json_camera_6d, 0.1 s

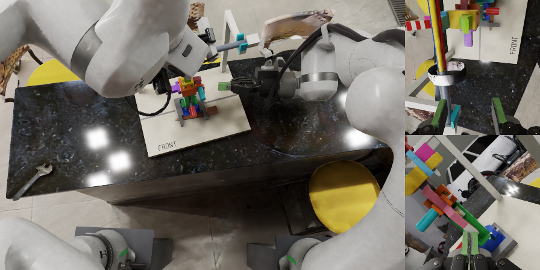R 63 -153 897, -100 2 0, 0 -44 90, 0. L -107 -138 638, -17 11 98, 29 96 -6, 50. Camera 917, -1 -32 -95
{"right": {"position": [0.063, -0.153, 0.897], "rotation": [-0.019, -0.898, -0.439, -0.004, -0.439, 0.898], "gripper": 0.000}, "left": {"position": [-0.107, -0.138, 0.638], "rotation": [0.942, -0.273, 0.194, 0.289, 0.955, -0.061], "gripper": 0.050}}

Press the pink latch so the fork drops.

{"right": {"position": [0.063, -0.153, 0.897], "rotation": [-0.020, -0.897, -0.441, -0.004, -0.441, 0.898], "gripper": 0.000}, "left": {"position": [-0.120, -0.099, 0.654], "rotation": [0.925, -0.293, 0.241, 0.279, 0.956, 0.094], "gripper": 0.013}}
